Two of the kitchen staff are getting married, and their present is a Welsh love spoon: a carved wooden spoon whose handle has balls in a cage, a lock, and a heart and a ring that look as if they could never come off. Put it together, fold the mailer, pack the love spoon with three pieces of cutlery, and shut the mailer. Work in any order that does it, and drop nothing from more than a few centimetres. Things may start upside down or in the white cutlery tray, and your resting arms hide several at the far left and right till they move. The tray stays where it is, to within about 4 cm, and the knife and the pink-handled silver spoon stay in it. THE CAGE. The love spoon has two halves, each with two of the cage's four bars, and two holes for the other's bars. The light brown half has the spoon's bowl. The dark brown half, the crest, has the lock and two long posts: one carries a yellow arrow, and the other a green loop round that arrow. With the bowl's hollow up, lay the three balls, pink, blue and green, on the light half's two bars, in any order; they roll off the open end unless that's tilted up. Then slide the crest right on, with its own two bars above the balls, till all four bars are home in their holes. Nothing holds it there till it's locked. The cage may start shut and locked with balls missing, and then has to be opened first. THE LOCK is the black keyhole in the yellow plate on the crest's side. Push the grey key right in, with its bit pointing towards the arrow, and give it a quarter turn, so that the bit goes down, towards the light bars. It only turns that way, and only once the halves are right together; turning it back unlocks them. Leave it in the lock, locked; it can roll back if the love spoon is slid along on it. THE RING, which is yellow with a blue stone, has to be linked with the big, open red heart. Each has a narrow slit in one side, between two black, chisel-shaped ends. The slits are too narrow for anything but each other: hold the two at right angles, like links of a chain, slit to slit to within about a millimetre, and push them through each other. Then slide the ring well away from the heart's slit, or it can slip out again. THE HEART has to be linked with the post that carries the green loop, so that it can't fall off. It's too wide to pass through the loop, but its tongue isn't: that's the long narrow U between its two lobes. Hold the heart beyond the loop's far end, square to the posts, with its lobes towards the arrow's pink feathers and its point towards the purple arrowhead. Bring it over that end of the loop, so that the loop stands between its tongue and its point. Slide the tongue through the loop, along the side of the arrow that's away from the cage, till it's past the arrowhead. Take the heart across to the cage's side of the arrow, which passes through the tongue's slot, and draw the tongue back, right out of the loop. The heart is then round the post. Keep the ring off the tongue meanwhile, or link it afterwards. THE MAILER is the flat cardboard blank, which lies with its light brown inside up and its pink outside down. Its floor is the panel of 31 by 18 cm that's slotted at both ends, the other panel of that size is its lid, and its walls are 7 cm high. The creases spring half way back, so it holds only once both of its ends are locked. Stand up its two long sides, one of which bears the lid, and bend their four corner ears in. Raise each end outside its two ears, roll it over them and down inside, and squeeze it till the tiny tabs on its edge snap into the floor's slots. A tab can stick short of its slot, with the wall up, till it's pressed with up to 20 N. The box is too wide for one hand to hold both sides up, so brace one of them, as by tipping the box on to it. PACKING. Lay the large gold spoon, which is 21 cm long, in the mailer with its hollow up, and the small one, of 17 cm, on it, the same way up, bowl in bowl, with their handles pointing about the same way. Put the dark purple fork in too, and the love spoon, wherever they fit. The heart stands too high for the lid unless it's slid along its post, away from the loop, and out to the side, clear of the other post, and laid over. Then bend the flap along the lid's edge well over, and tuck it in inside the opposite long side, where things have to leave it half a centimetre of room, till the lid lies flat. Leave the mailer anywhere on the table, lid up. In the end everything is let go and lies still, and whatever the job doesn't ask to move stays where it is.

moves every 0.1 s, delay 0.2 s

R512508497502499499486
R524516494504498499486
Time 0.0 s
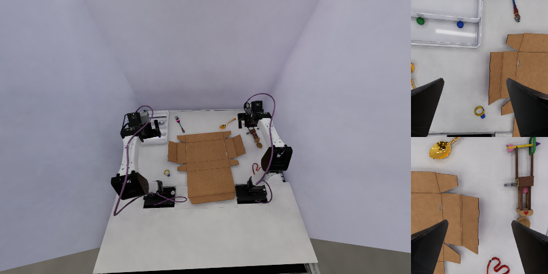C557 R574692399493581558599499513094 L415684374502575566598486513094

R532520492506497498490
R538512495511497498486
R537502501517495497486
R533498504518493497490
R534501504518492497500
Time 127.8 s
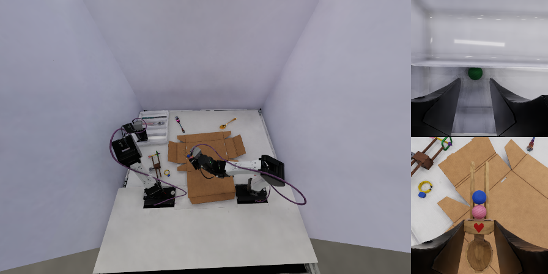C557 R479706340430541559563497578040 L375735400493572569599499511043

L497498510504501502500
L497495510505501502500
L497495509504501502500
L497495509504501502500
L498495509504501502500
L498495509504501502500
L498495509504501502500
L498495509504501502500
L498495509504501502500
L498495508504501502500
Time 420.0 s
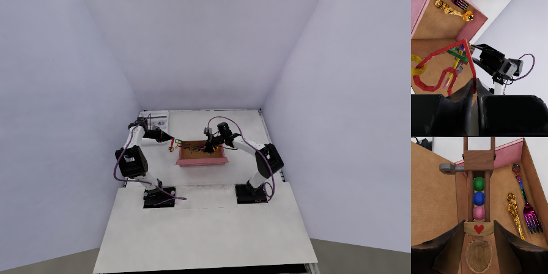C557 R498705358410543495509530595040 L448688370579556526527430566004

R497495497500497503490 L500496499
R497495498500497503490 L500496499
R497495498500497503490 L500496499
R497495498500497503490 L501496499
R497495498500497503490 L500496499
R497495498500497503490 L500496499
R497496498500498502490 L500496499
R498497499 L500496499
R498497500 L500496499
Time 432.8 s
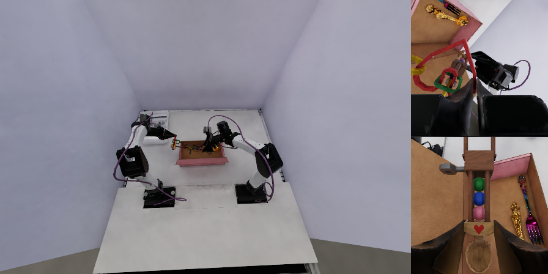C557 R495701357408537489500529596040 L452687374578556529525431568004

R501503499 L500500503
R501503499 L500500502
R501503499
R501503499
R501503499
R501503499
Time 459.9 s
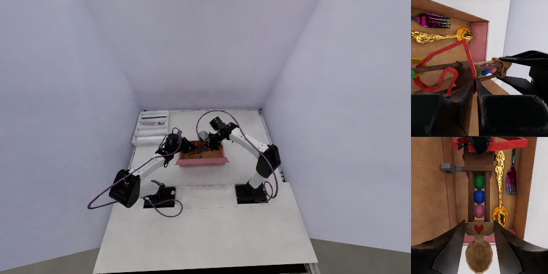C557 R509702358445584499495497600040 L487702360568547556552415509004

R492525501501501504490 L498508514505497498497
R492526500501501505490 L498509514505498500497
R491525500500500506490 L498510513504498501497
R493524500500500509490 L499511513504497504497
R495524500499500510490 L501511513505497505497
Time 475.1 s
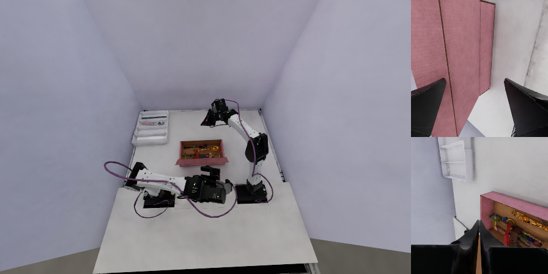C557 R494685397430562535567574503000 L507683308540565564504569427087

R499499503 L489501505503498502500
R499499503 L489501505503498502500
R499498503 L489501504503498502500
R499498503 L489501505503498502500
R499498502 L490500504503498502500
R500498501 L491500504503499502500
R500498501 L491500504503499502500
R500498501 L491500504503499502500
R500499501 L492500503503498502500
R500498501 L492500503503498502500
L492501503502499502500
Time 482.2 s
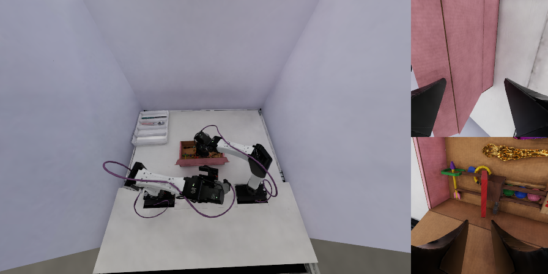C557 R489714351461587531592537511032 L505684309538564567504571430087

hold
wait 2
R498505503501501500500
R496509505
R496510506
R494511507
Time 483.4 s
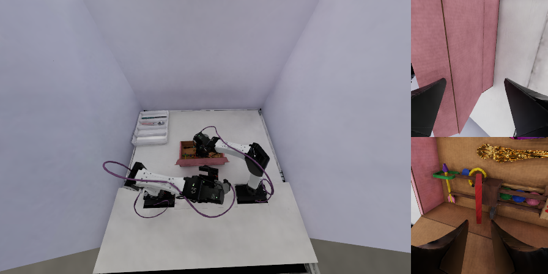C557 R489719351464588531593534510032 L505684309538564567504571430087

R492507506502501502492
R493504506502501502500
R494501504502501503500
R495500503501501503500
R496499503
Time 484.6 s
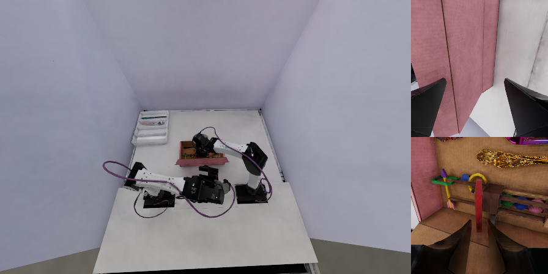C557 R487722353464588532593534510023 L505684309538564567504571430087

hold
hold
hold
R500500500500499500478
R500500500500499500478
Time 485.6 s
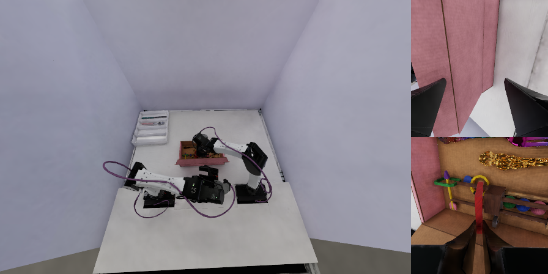C557 R486721353463587533593536510008 L505684309538564567504571430087

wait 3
R500500502498498502494
R500500503496497504494
R500501504494496507494
R500501505493495508494
R501502504492495508494
R499501503493494509494
R499502502493493509494
R499502502492492509494
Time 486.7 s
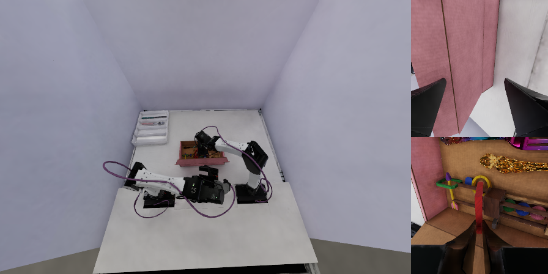C557 R487722355457586527590542509008 L505684309538564567504571430087

R498502502492492509494
R498502501492492509494
R497502501493491509494
R497502500493491509494
R497502500493491509494
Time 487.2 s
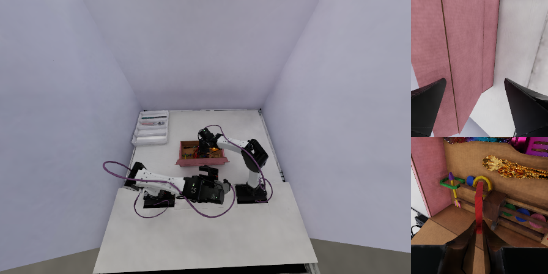C557 R488722357448584517586551510008 L505684309538564567504571430087

R498502500492491509494
R497502499494492507494
R497501498496494505494
R496500497498495502494
R497500497499496501494
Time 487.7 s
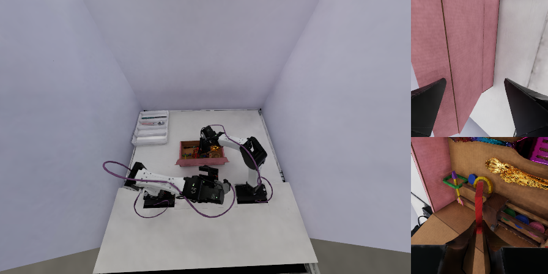C557 R488723359440580508580559510008 L505684309538564567504571430087

R497500497499497501494
R497500497498497501494
R497500497498497501494
R497499497498497501494
R497499497498497501494
R497499497498497501494
R497499497498497501494
R497500497498497501494
R498499498499497501494
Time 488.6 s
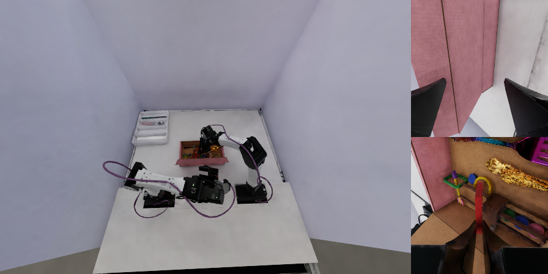C557 R488723359439579507579560511008 L505683309538564567504571430087

R499499498
R500499498
R500499498
R500499498
R500499498
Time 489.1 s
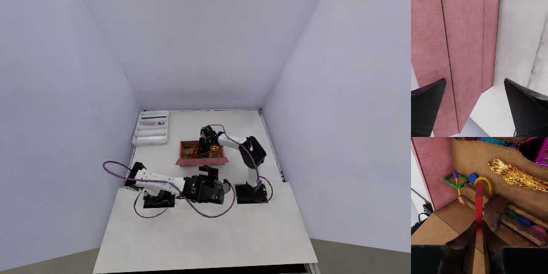C557 R487723359439579506579560512008 L505683309538564567504571430087

R500499498
R500499498
R500499498
hold
hold
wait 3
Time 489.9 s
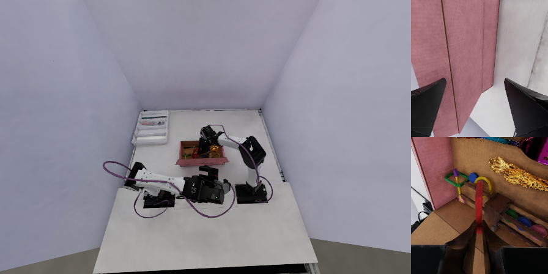C557 R487723358438579505578561513008 L505683309538564567504571430087

hold
hold
R500500502499499502494
R499500503497498504494
R499501504496496505494
R499502505496495506494
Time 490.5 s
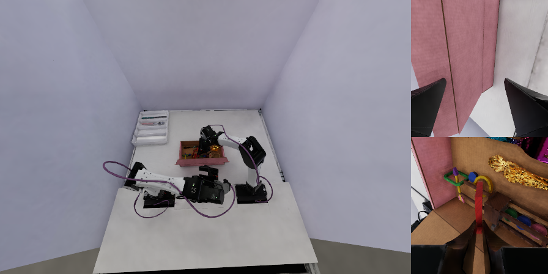C557 R487723358438579504578561513008 L505683309538564567504571430087

R500502506496495507494
R501502505496495507494
R500502505496495507494
R499502505496494507494
R499502505496494507494
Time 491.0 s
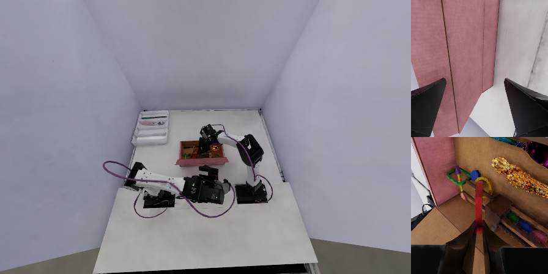C557 R487724359434575495574566513008 L505683309538564567504571430087

R499502504496494508494
R500502504496494507494
R500502504496494507494
R500501503497495506494
R501500501499497504494
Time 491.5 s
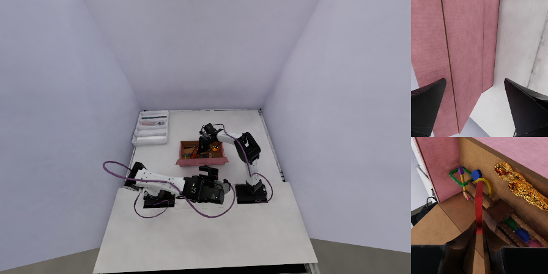C557 R486725360429569487568572514008 L505683309538564567504571430087

R502499500
R502499500
R502499500
R502499500
R502499500
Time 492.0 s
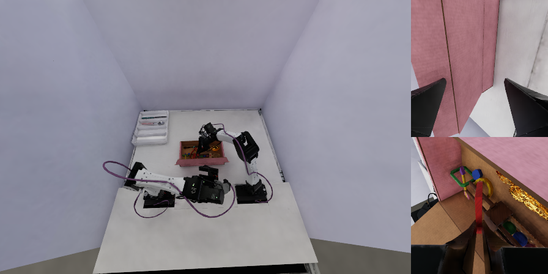C557 R486726361427567484565575515008 L505683309538564567504571430087

R502499500
hold
hold
hold
hold
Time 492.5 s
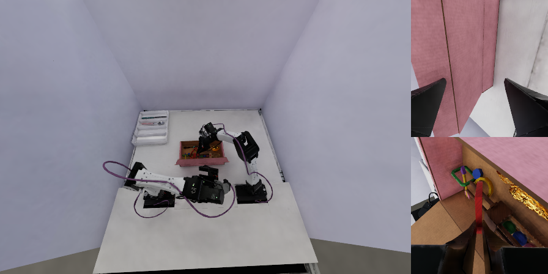C557 R486726361427566483564575515008 L505683309538564567504571430087

hold
R499498501
R499498501
R499498501
R499498501500500501516
R499498501501500501516
R499498501501500501515
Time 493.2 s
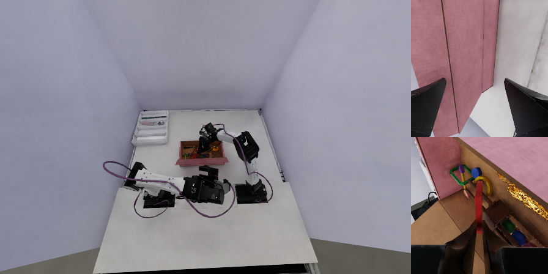C557 R486726360427566483564575514008 L505683309538564567504571430087

R499499502
R499498502
R499498502
R499498502
R499498502
R499498502
R499498502
R499498502
R499498501
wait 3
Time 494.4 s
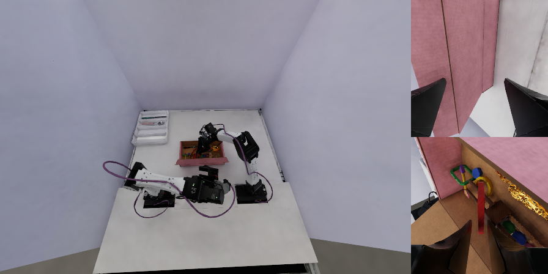C557 R486726361426565483564576514023 L505683309538564567504571430087

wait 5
R503496501
R505494502
R508492502
R510490502
R514483502
R517477502
R519469507500501500500
R519462513502502500500
R512452526505508501487
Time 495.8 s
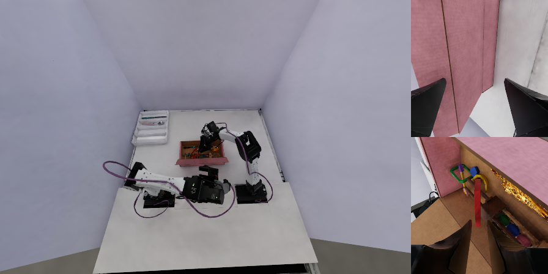C557 R490724363426566484564575514023 L505683309538564567504571430087

R507447536508513501487
R503445543510517501482
R501446548511521499491
R502447551511523498500
R502448553511525498500
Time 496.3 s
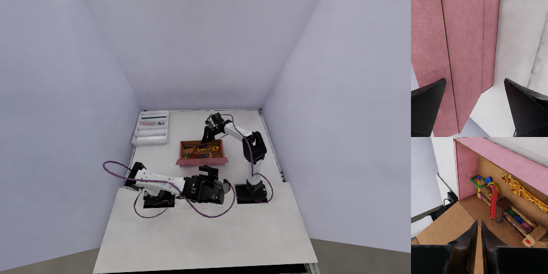C557 R493707375423563499563577514002 L505683309538564567504571430087

R503448555511526499500
R505448556511527499500
R505462541508521499500
R505478526505514498500
R505496513500509498500
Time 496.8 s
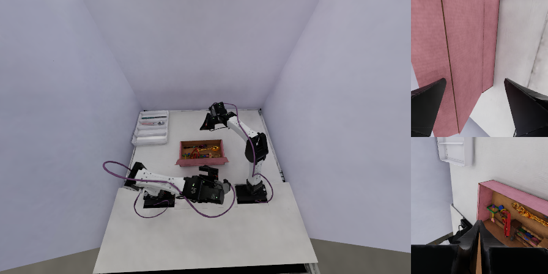C557 R492688393425560527564576509000 L505683309538564567504571430087

R504501508500506498500
R503500507500505498500
R503500506500505498500
R503500506500504498500
R503500506500504498500
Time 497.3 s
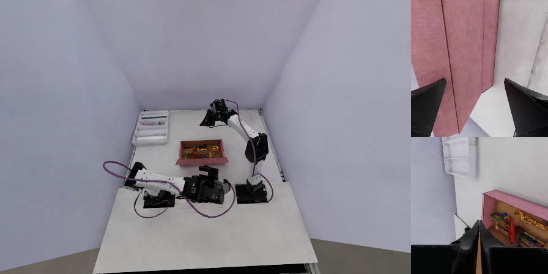C557 R492685396427560533565576506000 L505683309538564567504571430087

R503500506500504498500
R503500506500504498500
R503500506500504498500
R503500506500504498500
R503500506501504498500
R502499505501503499500
R501499504
R501499503
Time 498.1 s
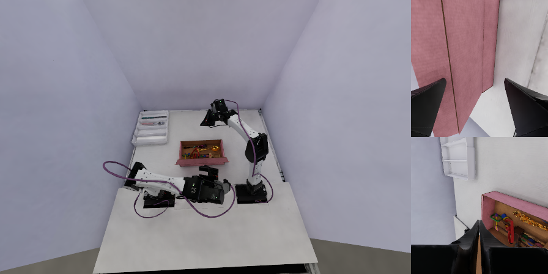C557 R493685397428561534566575505000 L505683309538564567504571430087

R501499503
R501499503
R501499503
R501499503
R501499503
R500499502
R500499502
hold
R499498501
L500501515
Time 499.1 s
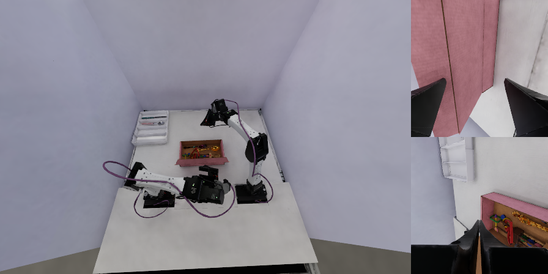C557 R493685397429561535566575504000 L505683309538564567504571430087

L500501530500499501500
L500501530
R499498501 L497499536499499502500
R499498501 L497496535498501502500
L497497528498501502500
L496498534498501502500
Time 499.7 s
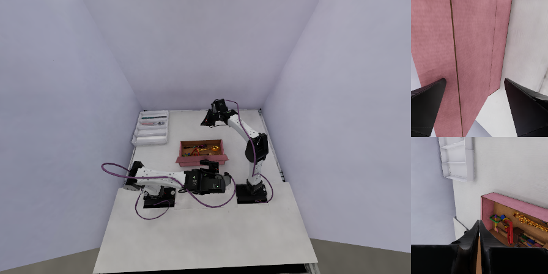C557 R493685397429561535566575504000 L506682318536563569505572431087

L498499534498501502500
L499500529497502501500
L499512527498501501500
L501525521498502501500
L502527515498502501500
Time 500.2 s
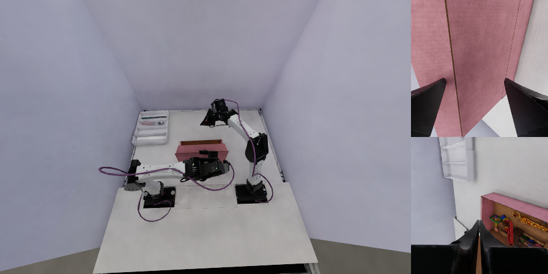C557 R493685398429561536566575504000 L504682332531564570505572431087

L500534516497501502500
L503537517497500501500
L503535514
L502541516497499502500
L503542516
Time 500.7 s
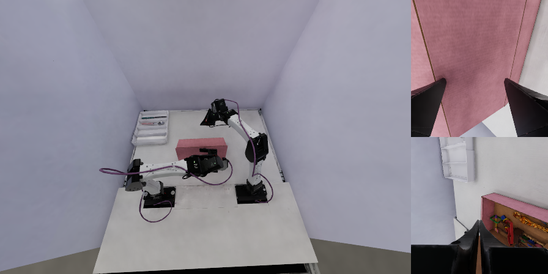C557 R493685398429560536566575504000 L503690339528565570504572431087

L503536514498500500500
L502537511499499501500
L504533507
L502534506501499500500
L499530506
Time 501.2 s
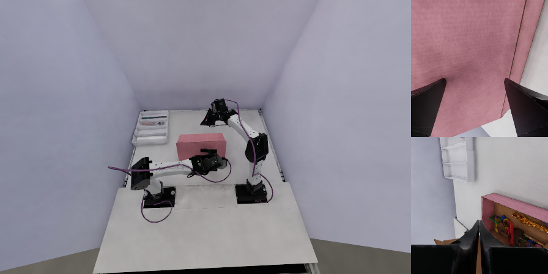C557 R493684398429560536566575504000 L504702344525566571503572431087

L498525506503499501500
L498520506505498500500
L497518505506498501500
L496518504505498501500
L496517502505499501500
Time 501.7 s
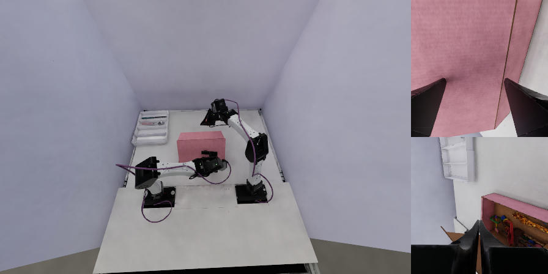C557 R493684398429560536566575504000 L504710345524564573504574433087

L496516501505499501500
L496517501505499502500
L496515500504499502500
L495512501
L495509500
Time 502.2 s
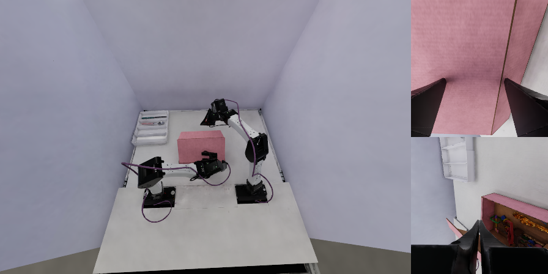C557 R493684398429560536566575504000 L504714346522559577504579438087

L494508500
L494508500
L494508500
L494508500
L494508500
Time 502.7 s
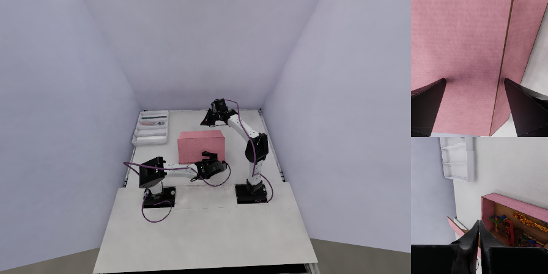C557 R493684398429560536566575504000 L505714346522558578504579439087

L495507500
L496505500
L497503500
L498503500
L498503500
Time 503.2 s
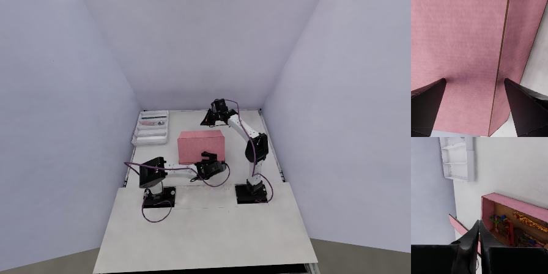C557 R493684398429560536566575504000 L504716346522558579504580440087

L498503499
L498503499
L498503499
L498502500
L498502500
L498502500
L498502499
L498502499
L498502499
L498502500
L499502500
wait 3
R501506496 L499501501500501500500
R501511492499500500500 L499501502502501500500
R502516488 L498502503503502500500
R504519484 L499500504504502500500
R504515485499500500500 L500498505504501499500
R502510486500499501500 L501496505503501499500
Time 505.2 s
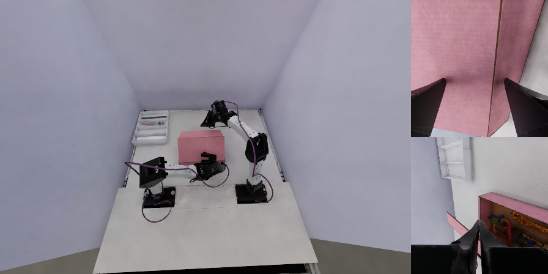C557 R494689397429562535566575503000 L503718346522557579502581441087

R500510487500498501500 L501495505503500498500
R499514486499497501500 L501495504
R499517484497496500500 L501495504
R499523481495495500500 L501494504
R500526475492493499500 L501494504
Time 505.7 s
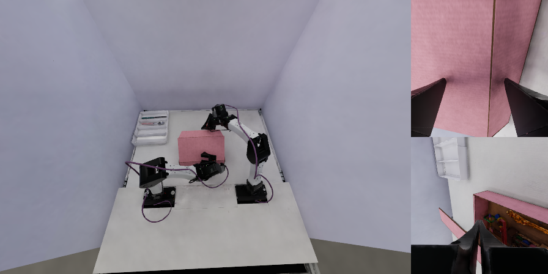C557 R495693395429561536566575504000 L503718347523556580500582442087

R500529469490492498500 L501495504501499498500
R500529464488490498500 L501495505
R500530461487489498500 L501495505500499498500
R499532461485486498500 L501496506496499498500
R499534463483484498500 L501496507493499498500
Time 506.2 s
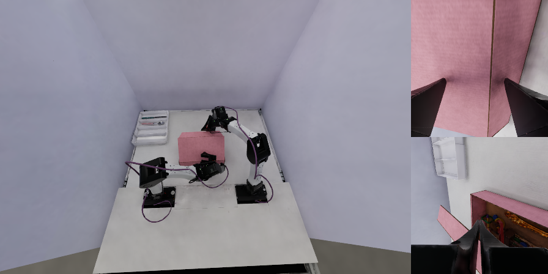C557 R494697394428560534565576504000 L503718347523556580500582442087

R499537464482483498500 L501497508490499498500
R499540466480484497500 L501496508488499498500
R500537467480485497500 L501496508488499498500
R500527468482487498500 L501496507491499497500
R501521469484488499500 L501496506492499497500
